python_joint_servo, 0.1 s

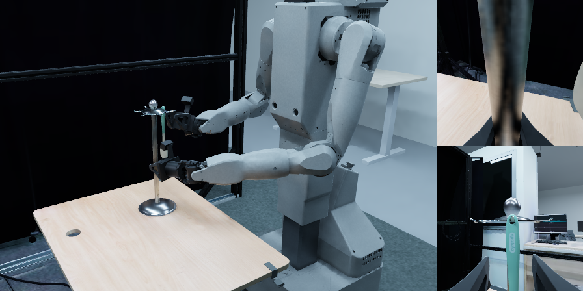R joints 16 -31 7 109 -35 31 17, 512 -219 339, 76 44 48, 50 -87 0, 40. L joints 18 4 -32 -71 7 2 42, 614 -182 169, 32 -93 -14, -94 -33 0, 18. Torso joints -345. Base. Camera 1195 1148 775, -52 -79 -34, -84 55 0
right.servo_j([0.288, -0.534, 0.122, 1.910, -0.605, 0.536, 0.296])
right.gripper.move(0.040)
left.servo_j([0.323, 0.066, -0.557, -1.246, 0.118, 0.027, 0.733])
left.gripper.move(0.018)
torso.move(-0.345)
base.move(0.000, 0.000, 0.000)

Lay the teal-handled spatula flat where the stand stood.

right.servo_j([0.277, -0.524, 0.128, 1.901, -0.601, 0.540, 0.296])
left.servo_j([0.329, 0.067, -0.558, -1.232, 0.118, 0.026, 0.734])
left.gripper.move(0.000)
